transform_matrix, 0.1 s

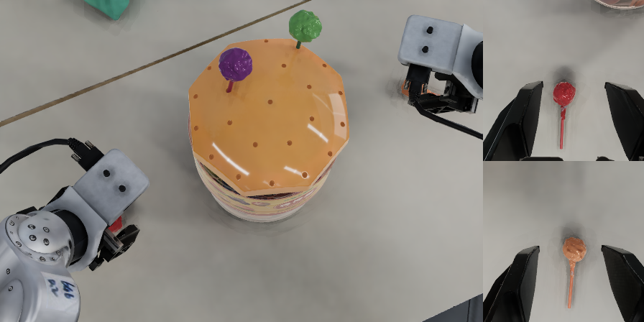R 347 -251 72, 36 29 -88, 77 -63 11, 47. L 341 113 80, 25 -41 -88, -93 -36 -9, 47. Camera 151 51 824, 24 -11 -96, -40 -92 0
right matrix: 0.521 0.772 0.365 0.347 0.723 -0.626 0.292 -0.251 0.454 0.111 -0.884 0.072; gripper: 0.047
left matrix: 0.278 -0.928 0.248 0.341 -0.837 -0.361 -0.411 0.113 0.471 -0.093 -0.877 0.080; gripper: 0.047

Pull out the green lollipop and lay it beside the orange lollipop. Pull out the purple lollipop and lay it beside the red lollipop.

right matrix: 0.435 0.788 0.435 0.345 0.644 -0.610 0.462 -0.231 0.629 0.079 -0.773 0.109
left matrix: 0.255 -0.915 0.313 0.334 -0.725 -0.395 -0.564 0.094 0.640 -0.083 -0.764 0.117
